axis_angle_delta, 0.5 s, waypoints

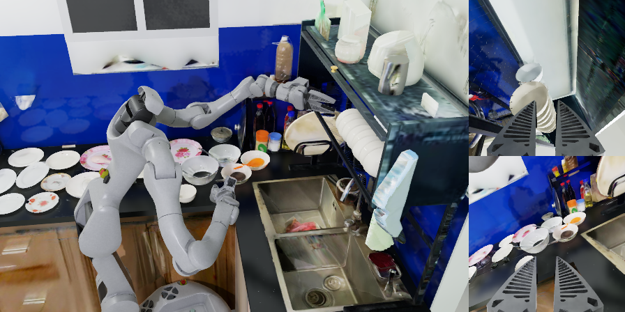R 300 80 228, 22 87 -43, 84 -40 -38, 35. L 734 -58 630, 55 -84 0, -25 -16 95, 40. Camera -217 -1385 1468, 31 77 -56, 93 -37 0

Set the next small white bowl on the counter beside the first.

right position: 0.0 0.0 0.0; gripper: 3.6
left position: 4.0 -6.7 -0.2; rotation: -0.97 0.19 -0.12 0.6; gripper: 4.2
